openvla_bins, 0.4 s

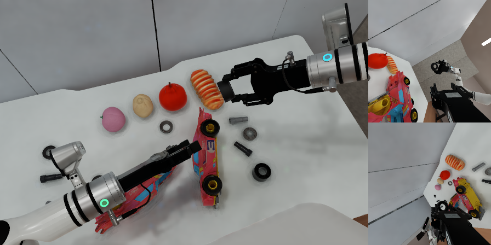R 97 -67 557, -85 13 52, 43 75 51, 45. L 7 45 523, 86 -45 25, 26 -3 -96, 57. Camera 748, 0 -45 -89

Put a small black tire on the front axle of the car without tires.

115 155 112 97 112 145 0 127 118 120 142 150 121 239
